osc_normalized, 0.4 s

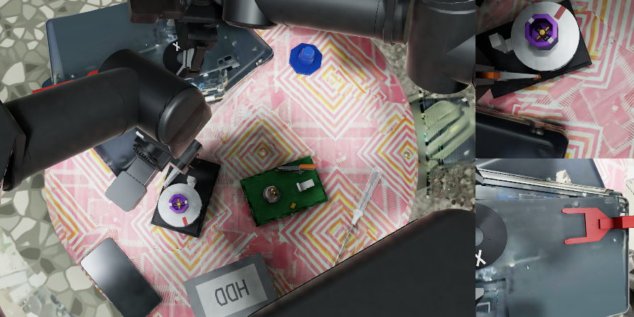R 548 -24 91, 11 42 -90, 97 -26 0, 98. L 362 56 71, 0 0 -100, 89 45 0, 7. Camera 153 42 910, 19 -9 -98, -44 -90 0

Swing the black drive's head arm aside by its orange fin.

[0.000, 0.000, 0.000, 0.000, 0.000, 0.000, -0.84, -0.001, -0.004, 0.001, -0.002, 0.006, -0.012, 0.58]
